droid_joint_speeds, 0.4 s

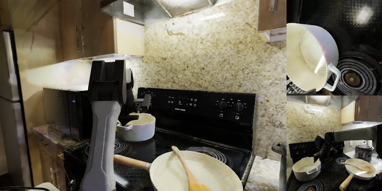R joints 38 122 117 -58 5 98, 400 342 153, 41 20 -89, -78 -42 -46, 74. Camera -139 -260 386, 74 65 -14, 66 -75 -3

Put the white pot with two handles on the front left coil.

[0.00, 0.00, -0.01, 0.01, -0.02, 0.00, 0.01]
